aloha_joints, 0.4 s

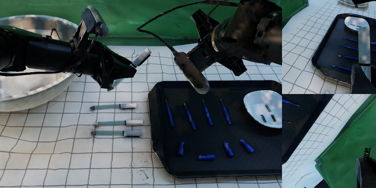R joints 37 98 -80 -46 46 -67, 431 -113 213, 75 -8 -65, 54 64 55, 5. L joints -8 101 -67 -79 56 106, 389 63 184, 29 -85 -43, -93 -35 8, 13. Camera 9 48 518, 67 -3 -74, -1 -100 3
[-0.145, 1.771, -1.169, -1.375, 0.972, 1.848, 0.13, 0.652, 1.703, -1.402, -0.802, 0.800, -1.161, 0.05]

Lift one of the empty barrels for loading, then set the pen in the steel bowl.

[-0.132, 1.791, -1.222, -1.527, 1.010, 1.889, 0.00, 0.761, 1.689, -1.461, -1.044, 0.777, -1.085, 0.00]
